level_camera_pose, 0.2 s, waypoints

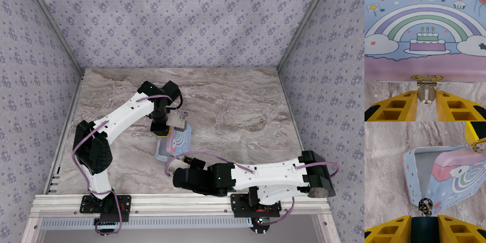R 3 792 274, -41 68 60, 37 -48 80, 24. L -73 795 420, 9 100 -2, -8 -1 -100, 17. Camera 958, 0 86 50, 100 0 0
R501698318459568560537452580024 L482699355509600498492499400017

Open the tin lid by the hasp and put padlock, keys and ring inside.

R501698318459568560537452580013 L484692353507600499492499400015
